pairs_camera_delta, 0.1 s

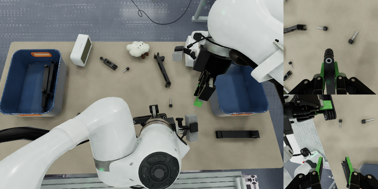R 185 13 556, -17 77 61, 27 -56 78, 51. L 54 88 623, 8 -14 99, 15 98 12, 20. Camera 717, 3 -33 -94

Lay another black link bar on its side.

R: position x=+21 y=+4 z=-7 rotation rx=+2.5 ry=+0.9 rz=-0.3 grip=-1 | L: position x=-31 y=-14 z=+24 rotation rx=-11.5 ry=-1.9 rz=-13.6 grip=-20
